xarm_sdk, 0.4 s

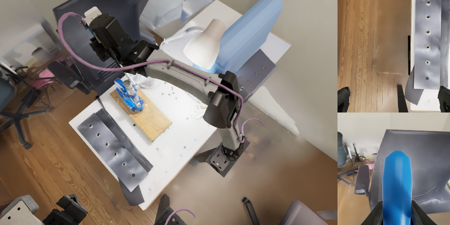R 617 -140 330, 93 -7 -35, -7 -100 1, 24. L 278 277 313, 49 1 -87, 1 -100 -1, 90. Camera 155 1 762, 22 -23 -95, -73 -68 0
right.set_servo_cartesian([617.0, -140.0, 329.6, 178.2, -69.4, -2.1])
right.set_gripper_position(224)
left.set_servo_cartesian([277.9, 277.2, 313.3, -179.2, -29.1, 0.1])
left.set_gripper_position(850)

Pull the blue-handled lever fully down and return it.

right.set_servo_cartesian([651.8, -141.8, 308.1, 180.9, -67.7, -4.2])
right.set_gripper_position(0)
left.set_servo_cartesian([277.8, 277.1, 313.2, -179.2, -29.1, 0.1])
